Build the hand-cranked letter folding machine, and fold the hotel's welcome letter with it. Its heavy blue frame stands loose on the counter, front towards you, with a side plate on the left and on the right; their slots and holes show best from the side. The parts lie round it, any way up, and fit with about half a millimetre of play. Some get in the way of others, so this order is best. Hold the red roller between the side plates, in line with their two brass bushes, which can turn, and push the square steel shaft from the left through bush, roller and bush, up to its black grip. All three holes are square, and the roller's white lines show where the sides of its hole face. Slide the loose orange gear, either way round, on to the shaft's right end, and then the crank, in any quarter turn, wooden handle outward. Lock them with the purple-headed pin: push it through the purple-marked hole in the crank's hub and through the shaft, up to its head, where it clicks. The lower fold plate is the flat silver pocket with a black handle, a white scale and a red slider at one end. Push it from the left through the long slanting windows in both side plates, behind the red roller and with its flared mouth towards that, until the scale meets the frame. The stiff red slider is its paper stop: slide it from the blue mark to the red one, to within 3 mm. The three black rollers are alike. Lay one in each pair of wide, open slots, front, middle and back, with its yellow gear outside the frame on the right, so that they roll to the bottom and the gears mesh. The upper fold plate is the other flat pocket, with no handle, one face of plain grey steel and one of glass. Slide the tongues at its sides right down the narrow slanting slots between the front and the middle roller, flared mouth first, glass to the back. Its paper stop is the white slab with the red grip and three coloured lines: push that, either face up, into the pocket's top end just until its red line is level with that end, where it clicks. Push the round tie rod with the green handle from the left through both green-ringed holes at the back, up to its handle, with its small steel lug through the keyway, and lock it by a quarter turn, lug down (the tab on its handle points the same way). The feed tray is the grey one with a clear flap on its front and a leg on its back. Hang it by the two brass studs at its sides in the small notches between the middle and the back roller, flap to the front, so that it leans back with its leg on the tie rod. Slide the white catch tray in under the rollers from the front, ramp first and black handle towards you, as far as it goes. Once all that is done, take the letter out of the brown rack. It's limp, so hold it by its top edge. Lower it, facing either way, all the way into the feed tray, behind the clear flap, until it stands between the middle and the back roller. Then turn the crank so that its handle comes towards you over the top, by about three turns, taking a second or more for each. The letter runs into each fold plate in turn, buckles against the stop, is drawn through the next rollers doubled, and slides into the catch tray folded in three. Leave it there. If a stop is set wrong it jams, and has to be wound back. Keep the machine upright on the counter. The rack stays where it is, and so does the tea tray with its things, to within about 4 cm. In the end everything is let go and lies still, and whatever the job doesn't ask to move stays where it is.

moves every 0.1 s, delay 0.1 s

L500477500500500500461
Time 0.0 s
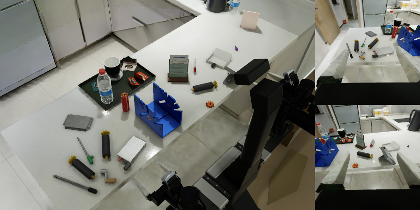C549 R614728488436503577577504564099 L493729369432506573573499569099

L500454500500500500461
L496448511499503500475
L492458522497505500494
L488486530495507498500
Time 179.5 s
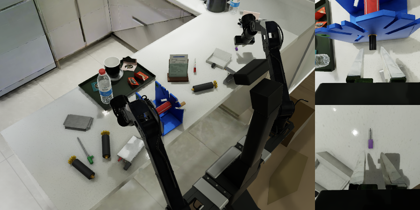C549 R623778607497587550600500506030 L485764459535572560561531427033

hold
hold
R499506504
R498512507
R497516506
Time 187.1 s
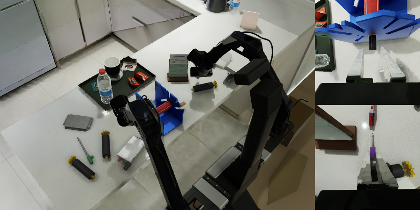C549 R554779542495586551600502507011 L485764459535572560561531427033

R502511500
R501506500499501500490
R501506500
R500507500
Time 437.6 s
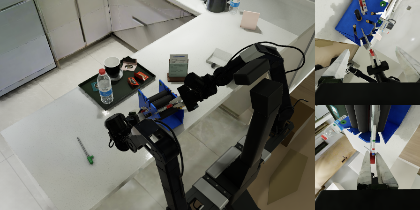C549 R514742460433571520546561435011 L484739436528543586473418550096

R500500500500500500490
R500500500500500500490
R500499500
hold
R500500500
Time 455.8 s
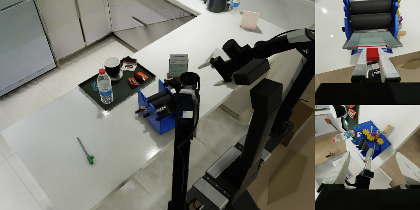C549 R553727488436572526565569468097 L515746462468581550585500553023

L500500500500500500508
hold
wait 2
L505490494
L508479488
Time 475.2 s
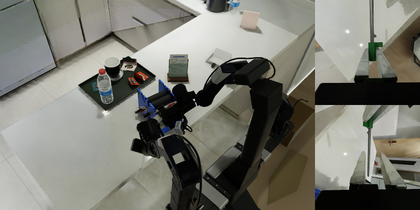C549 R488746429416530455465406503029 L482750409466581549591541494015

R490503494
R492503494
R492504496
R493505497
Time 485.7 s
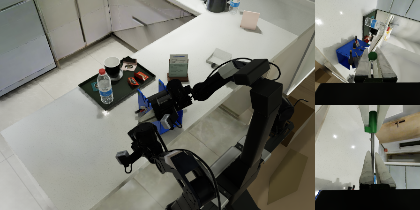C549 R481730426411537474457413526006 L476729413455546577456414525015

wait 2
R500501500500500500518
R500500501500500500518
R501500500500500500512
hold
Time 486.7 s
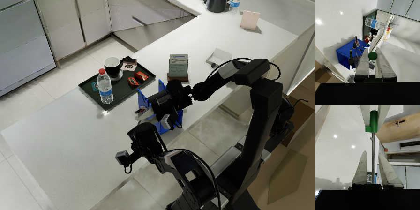C549 R481731426411537474456414525022 L475729413455546577456414526015

R519489507
R511491504
R509496503
R509496504
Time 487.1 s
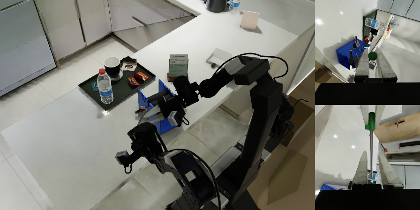C549 R487727428411536473457413525022 L475729413455546577456414526015

R510498504
R508495504
R507493504
R507495504
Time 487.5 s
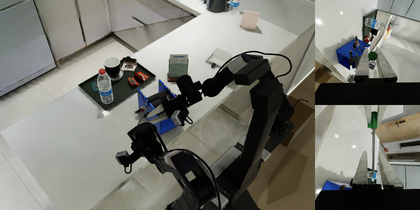C549 R491727428411537473456414525022 L475729413455546577456414526015

R507496504
R505497504
R503497504
R501498503
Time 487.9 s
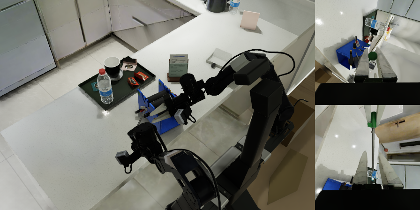C549 R493726429411537473456414525022 L475729413455546577456414526015

R500499502
R499499502
R499499502
R499499502
R499499502
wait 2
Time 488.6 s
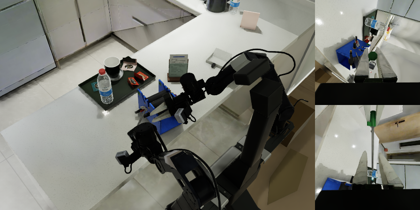C549 R493726429411537474456414525022 L475729413455546577456414526015

hold
hold
R502500515498500498540 L499486503499501500490
R503500530496500495540 L498473506
R503498542495502493540 L496460509501502500490
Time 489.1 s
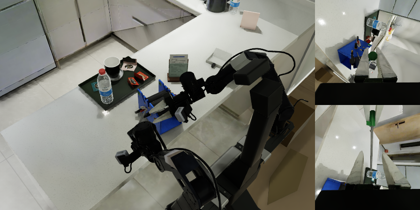C549 R494726434413539471454416527057 L475727414456549575455416529015

R503497542495502493540 L492468520501505500490
R503497539495502494529 L488481530499507499490
R503498539495502494512 L485493535496507497490
R503498539494501493500 L484498535496507496490
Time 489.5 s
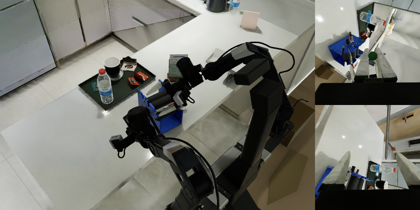C549 R495726449416545469447422533098 L472717424464550579457416534015

R503498540494501493500 L483497535497508497490
R502498541495502494500 L482498535497508497490
R503502539495502493500 L481501534498507496490
R503503539495501492500 L480504534498507496490
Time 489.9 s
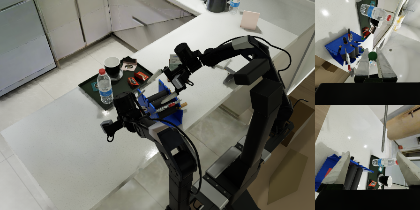C549 R496723462419548466442429539098 L467717436475555580457420541015

R502501539495501493500 L480506533498508496490
R502500540495502493500 L480509532498508496490
R502501539495502493500 L479511531499508496490
R502501539494501493500 L480512531499508496490
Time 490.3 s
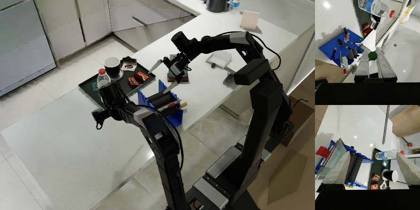C549 R498724477424553463435438544098 L461720449488558581459423549015

R501514529495501494500 L479516529499508495490
R500528518497502496500 L480519527500508495490
R501537509497500495500 L479521525500507495490
R501525502497499496500 L480524523500507495490
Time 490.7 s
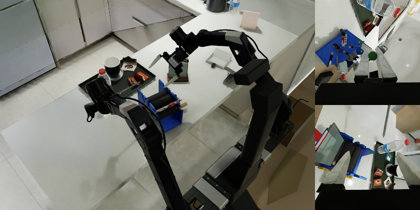C549 R498729487427556461432445548098 L454727460502559581460426554015

R501512502 L481526521501508494490
R501503501 L482527519501508494490
L482530515502507494490
L484532513503507494490
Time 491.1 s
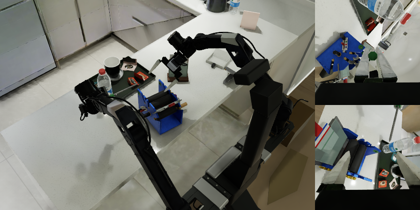C549 R499735488429558460430448549098 L448737468516557581462428558015

L486531510502506494490
L490521506501504496490
L494517503
L497513501
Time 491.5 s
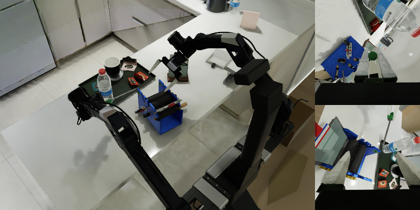C549 R499735488429557460430448549098 L444750471526554580461430560015

L499513500
L500514499
L499511499500501499490
L499509499
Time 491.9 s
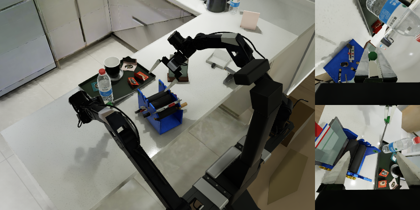C549 R499735488429557460430448549098 L443754472526554580462430560015

L498508499
L499508499
L499508499
L499508499
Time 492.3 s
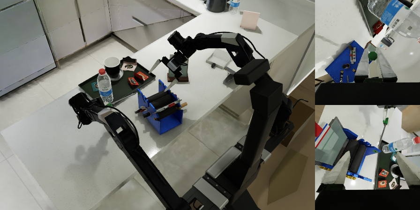C549 R499735488429557460430448549098 L443756472527553580462429560015

L499505499
L499502499
hold
hold
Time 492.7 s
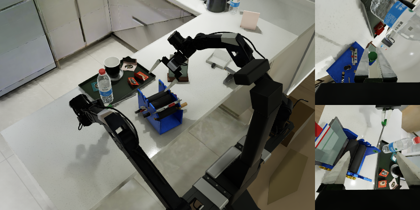C549 R499735488429557460430448549098 L443759472527554580462430560015

hold
hold
hold
hold
hold
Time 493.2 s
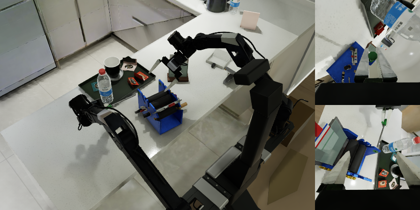C549 R499735488429557460430448549098 L443759472527554580462430560015

hold
L503500501500500499490
L506500503
L507500504
L508499504501501499490
L509498505
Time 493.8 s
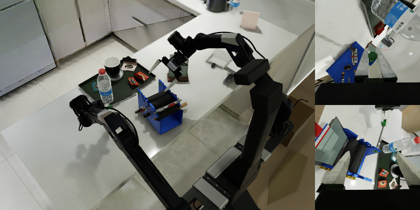C549 R499735488429557460430448549098 L444759472528553580461430560015

L509498505
L508498505
L508498505
L507498505
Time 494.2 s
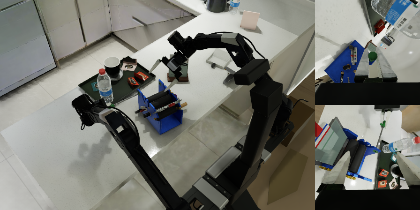C549 R499735488429557460430448549098 L446759473529552580461430559015

L508498505
L507498505
L508498505
L506499504
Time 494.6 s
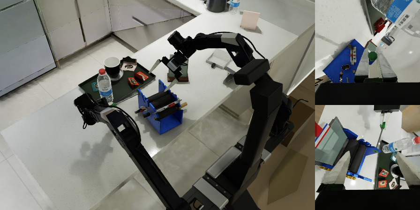C549 R499735488429557460430448549098 L448759475529552580461430559015

L504499503
L502499502
L502499501
L502499501
L502499501
L502499501
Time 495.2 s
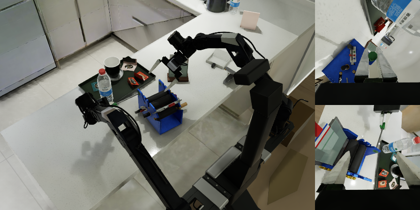C549 R499735488429557460430448549098 L449759475529552580461430559015

hold
hold
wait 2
L508500505
L515500510
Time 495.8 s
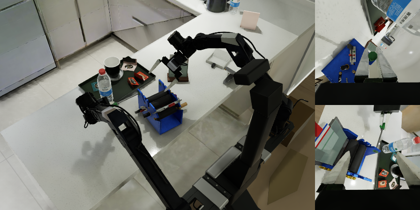C549 R499735488429557460430448549098 L449759475528552580461430560015

L521499514
L521499514
L520499512
L519499512
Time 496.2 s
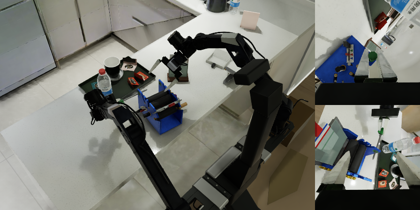C549 R499735488429557460430448549098 L458759481529552580461430560015

L518499511
L516499510
L512499508
L507500504
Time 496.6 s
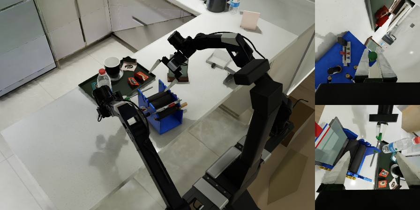C549 R499735488429557460430448549098 L464758485529552580461430560015

L506500503
L505500503
L507500504
L507500505
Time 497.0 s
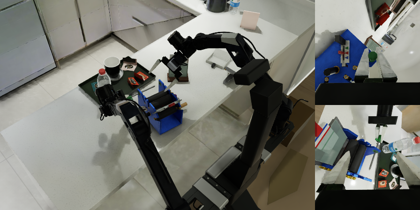C549 R499735488429557460430448549098 L466758486529552580461430559015

L507500505
L507500504
L504500502
hold
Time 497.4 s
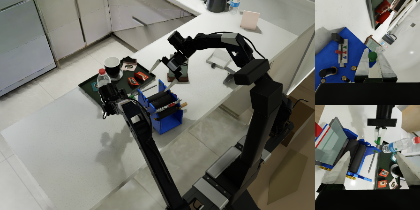C549 R499735488429557460430448549098 L468758487528552580461430560015

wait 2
L502500501
L505500503
L507499504
L508499504500501499490
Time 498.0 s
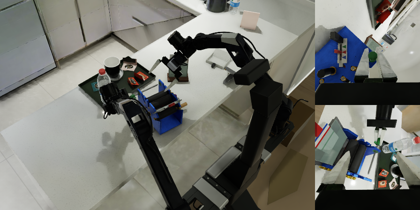C549 R499735488429557460430448549098 L470758488528552580461430560015

L507499504
L506500504
L507500505
L508500505
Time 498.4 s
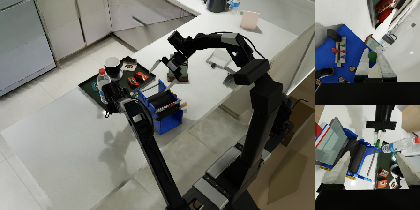C549 R499735488429557460430448549098 L471758489529553580460430560015

L508500505
L508500505
L507500504
L507500504
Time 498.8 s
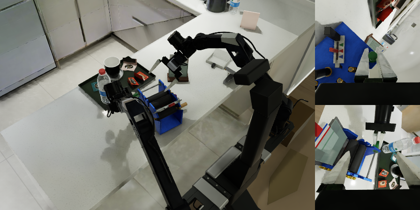C549 R499735488429557460430448549098 L473758490528553580460431560015

L506500503
L506500503
L506500503
L506500503
L505500503
hold
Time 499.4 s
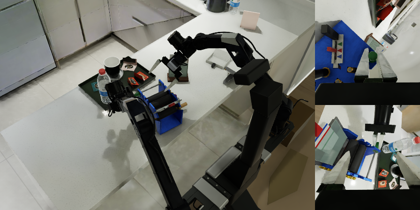C549 R499735488429557460430448549098 L474758491529553580460430560015

hold
hold
L500499500507501504490
L500499501513501507490
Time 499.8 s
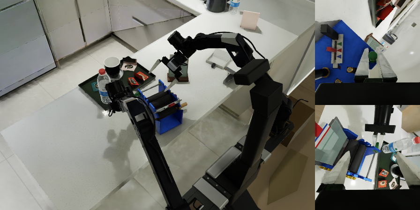C549 R499735488429557460430448549098 L474758491529552581461429559015

L500499501515500509490
L500499500514500509490
L500499500514499509490
L500500501514499509490
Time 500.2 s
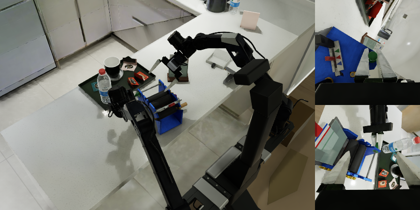C549 R499735488429557460430448549098 L474758491524538589470415544015

L500500501514500509490
L500500501514500509490
L500499501515499509490
L500498501515499510490
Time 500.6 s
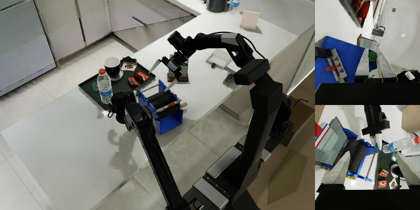C549 R499735488429557460430448549098 L474757492520520596483404524015

L500498501515499509490
L500500501514499509490
L500500501508499506490
L500501501503499502490
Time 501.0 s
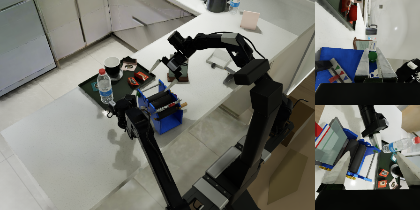C549 R499735488429557460430448549098 L474757492518505598494400507015

hold
hold
hold
hold
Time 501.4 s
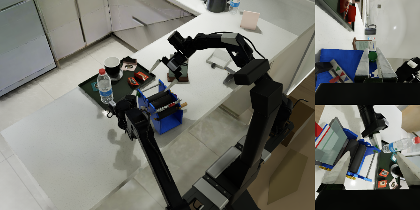C549 R499735488429557460430448549098 L474757492518505598494400506015

L501499501500500500516
L501499500500500500516
L501500500500500500512
L494502498
L494502498
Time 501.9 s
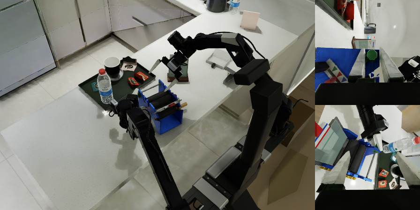C549 R499735488429557460430448549098 L476756493519504598494400505029

L495502498
L496501498
L497501497493501495500
L499501496488502491500
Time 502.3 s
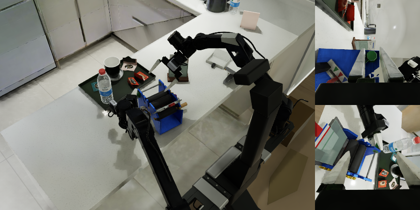C549 R499735488429557460430448549098 L475757492519506598493401507029

L498497496486503490500
L498494497486503490500
L498495497486503490500
L499495498487503490500
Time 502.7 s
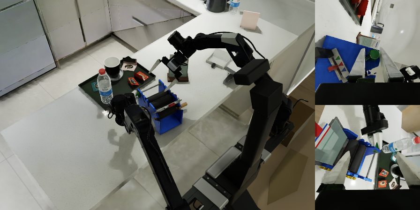C549 R499735488429557460430448549098 L474758490525523594480406528029

L499496500486503490500
L499497501486503490500
L499496502487503490500
L499497503487503490500
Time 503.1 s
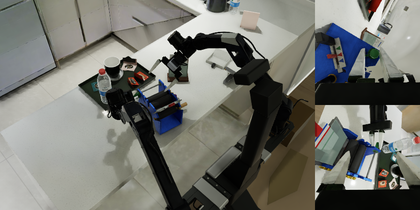C549 R499735488429557460430448549098 L475757490533537587468418547029

L500500503486503490500
L500502504486503489500
L500501503492502494500
L500499503
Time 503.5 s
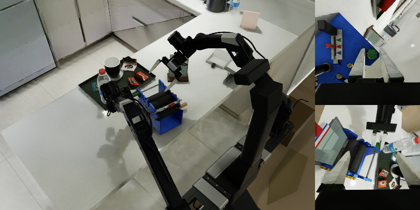C549 R499735488429557460430448549098 L474757491542547578460433562029

L501499501
hold
hold
L502500501
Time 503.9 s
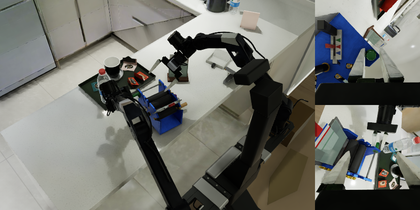C549 R499735488429557460430448549098 L474757491542548577459434563029

hold
hold
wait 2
L500500500500500500470
L501500500500500500470
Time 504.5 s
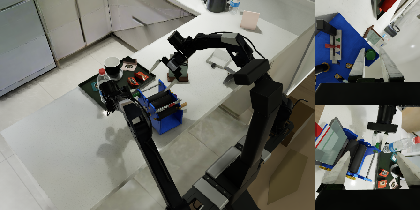C549 R499735488429557460430448549098 L474758491543548576459435564015

L500500501501500500485
L500499501501500500486
L500499501501500500486
hold
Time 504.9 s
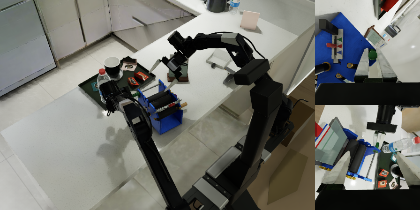C549 R499735488429557460430448549098 L474758491543548577459435564015

hold
L500499501506500504490
L499499501513500508490
L500499501516500510490
